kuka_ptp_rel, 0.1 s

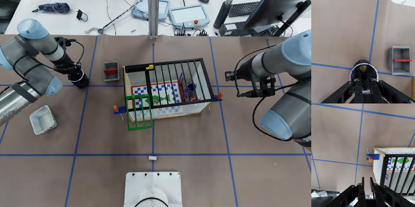R joints 50 -76 123 -91 109 228, 504 -342 253, 31 4 -95, -12 99 0, 22. L joints -58 -117 -82 -102 -127 -51, 621 419 98, 1 0 -100, 13 -99 0, 22. Camera 186 -8 796, 35 -2 -94, -1 -100 1

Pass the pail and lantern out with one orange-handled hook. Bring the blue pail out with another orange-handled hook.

R: GRIP(21.9)
L: PTP_REL {A1 -0.91, A2 -0.05, A3 -3.19, A4 3.37, A5 0.23, A6 0.73}
L: GRIP(21.6)
